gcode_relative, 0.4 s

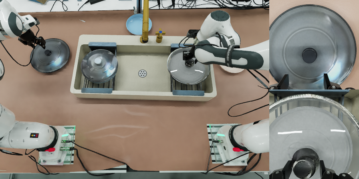R 423 -293 184, -2 1 -100, -4 -100 -1, 53. L 559 663 150, 0 1 -100, -5 -100 -1, 64. Camera -38 30 1035, 32 1 -95, 0 -100 -2

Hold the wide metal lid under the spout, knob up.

T1 G91 G1 X-4.3 Y0.0 Z27.3 A0.1 B-0.1 C0.2 S73.6
T2 G91 G1 X10.0 Y-1.9 Z-47.6 A0.0 B0.0 C0.0 S64.3
